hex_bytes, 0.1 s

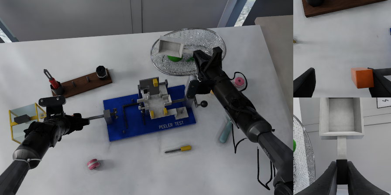R 158 643 428, -38 20 90, 5 -97 24, 12. L -264 794 268, -6 88 46, 99 0 12, 66. Camera 893, 0 91 41, 100 0 0

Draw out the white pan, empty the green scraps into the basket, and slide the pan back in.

8F87607648A77FB9B1FFF800800800800800800597
